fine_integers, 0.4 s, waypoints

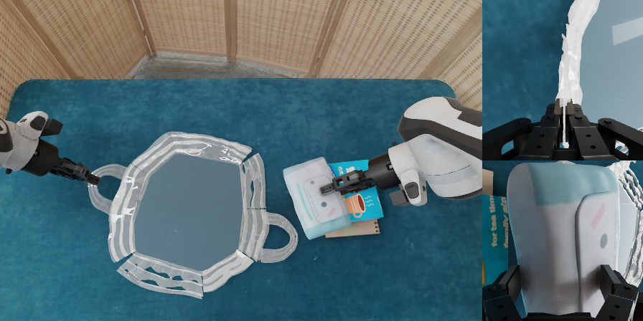R 442 -222 124, -22 71 -67, -19 64 74, 65. L 425 366 109, -8 -54 -84, -12 -83 55, 2. Camera 232 -7 856, 35 1 -94, 8 -100 2
44182,-22164,12448,4037,-27284,-12169,6482,42536,36610,10942,25569,-1858,-588,194

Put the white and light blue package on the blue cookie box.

46556,-29269,12681,2222,-27926,-12698,2665,42542,36615,10929,25571,-1866,-585,18
